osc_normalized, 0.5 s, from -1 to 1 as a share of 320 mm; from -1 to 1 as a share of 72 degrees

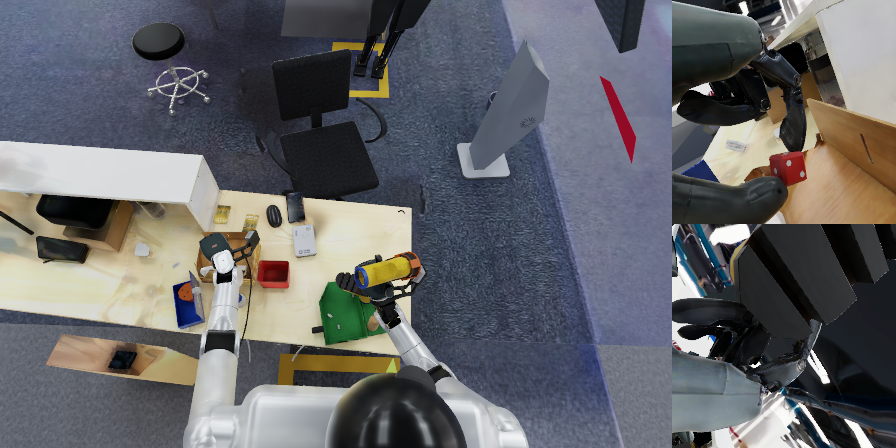R 370 -96 424, -31 10 95, 93 25 28, 54, tips 23 86 132, 2 163 142, -23 94 76, -48 99 82, -69 120 74. L 572 418 137, 25 15 -96, -80 -52 -29, 18, tips 20 -65 80, 9 -131 135, -18 -101 65, -33 -120 76, -54 -128 64. Camera 46 55 1357, 45 -2 -89, -1 -100 2

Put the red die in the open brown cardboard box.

[0.000, 0.000, 0.000, 0.000, 0.000, 0.000, 0.90, 0.000, 0.000, 0.000, 0.000, 0.000, 0.000, 0.000, 0.000, 0.000, 0.000, 0.000, 0.000, 0.000, 0.000, 0.000, 0.001, -0.001, 0.001, -0.002, -0.006, 0.000, 0.29, 0.000, 0.000, 0.000, 0.003, -0.030, 0.013, 0.000, 0.000, 0.000, 0.000, 0.000, 0.000, 0.000, 0.000, 0.000]
